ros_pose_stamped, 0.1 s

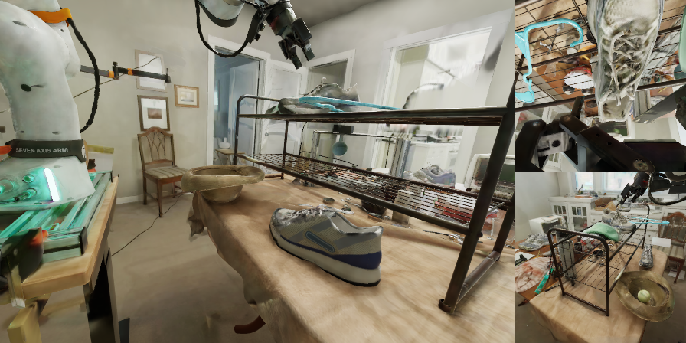R 640 -128 469, 57 -20 -79, 32 95 -1, 89. Camera 190 -673 275, 47 86 -21, 88 -47 5
pose: {position: {x: 0.6396, y: -0.1276, z: 0.4688}, orientation: {x: 0.152, y: 0.935, z: -0.056, w: 0.315}}
gripper: {position: 0.0885}

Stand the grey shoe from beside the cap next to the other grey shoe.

pose: {position: {x: 0.6717, y: -0.1361, z: 0.4320}, orientation: {x: 0.153, y: 0.932, z: -0.054, w: 0.323}}
gripper: {position: 0.0888}
